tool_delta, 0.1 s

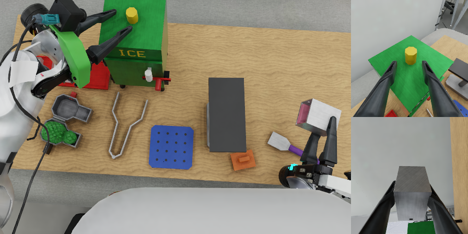R 256 641 139, 28 -2 96, -23 97 9, 34. L -87 524 272, 73 26 63, 66 -1 -75, 34. Camera 811, 0 97 24, 100 0 0

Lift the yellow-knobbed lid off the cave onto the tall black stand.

R500500500500500500466 L499501520500500500499
